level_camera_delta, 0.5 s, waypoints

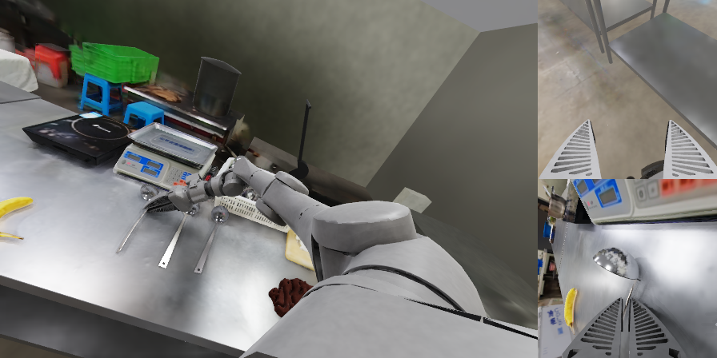R -226 618 633, -76 64 -4, 62 75 24, 11. L -460 833 108, -37 85 36, 71 1 70, 119. Base. Head -48 39. Camera 636, 19 47 87, 93 -37 0

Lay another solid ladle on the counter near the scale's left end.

R504494507503501491501 L500500500 B500500500 E500499
